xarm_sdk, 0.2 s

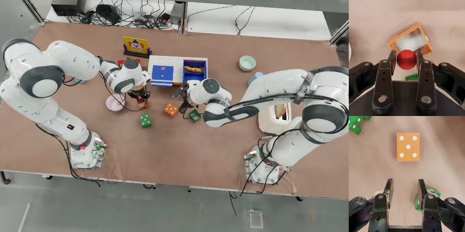R 215 -29 178, 17 30 -94, 87 -49 0, 34. L 285 236 87, -1 1 -100, 1 -100 -1, 31. Camera -292 -4 1190, 40 2 -92, 8 -100 2
right.set_servo_cartesian([214.5, -29.0, 177.7, -179.8, -20.0, 60.3])
right.set_gripper_position(342)
left.set_servo_cartesian([285.1, 236.3, 87.3, -179.7, 0.7, 0.5])
left.set_gripper_position(307)

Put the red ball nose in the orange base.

right.set_servo_cartesian([214.5, -29.2, 177.6, -179.8, -20.0, 60.3])
right.set_gripper_position(337)
left.set_servo_cartesian([289.0, 229.1, 83.4, -179.9, 0.3, 1.1])
left.set_gripper_position(0)
